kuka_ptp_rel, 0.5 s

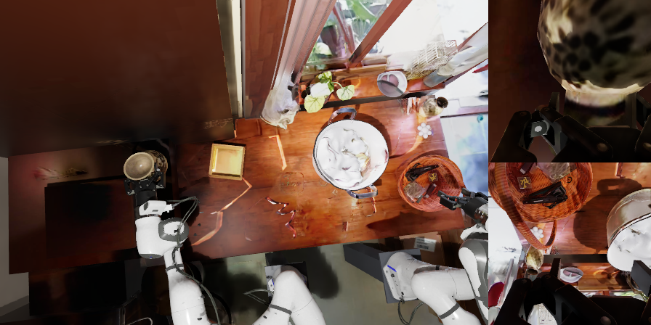R joints -3 -63 -8 -161 -2 126 -8, 346 -333 225, 47 3 -88, 1 100 4, 89. L joints -66 -63 96 -110 4 176 62, 580 808 218, 96 9 -27, -9 100 1, 88. Camera 398 443 1401, 13 -2 -99, -12 -99 0

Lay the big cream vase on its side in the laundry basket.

L: PTP_REL {A1 -2.11, A2 -0.40, A3 1.06, A4 1.64, A5 0.04, A6 0.30, A7 0.15}
